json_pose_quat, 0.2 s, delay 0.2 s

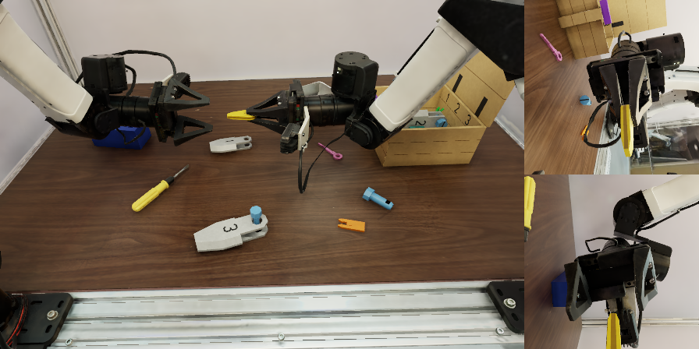R 317 31 134, -4 100 0, 0 0 100, 8. L 333 127 126, -1 -100 -9, -24 -8 97, 64. Camera -215 10 454, 75 1 -66, -1 -100 -3
{"right": {"position": [0.317, 0.031, 0.134], "rotation": [0.014, 0.012, -0.708, -0.706], "gripper": 0.008}, "left": {"position": [0.333, 0.127, 0.126], "rotation": [0.671, 0.732, -0.091, 0.076], "gripper": 0.064}}

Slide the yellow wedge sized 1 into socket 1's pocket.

{"right": {"rotation": [0.013, 0.012, -0.708, -0.706], "gripper": 0.000}, "left": {"position": [0.341, 0.136, 0.108], "rotation": [0.596, 0.753, -0.237, 0.145]}}
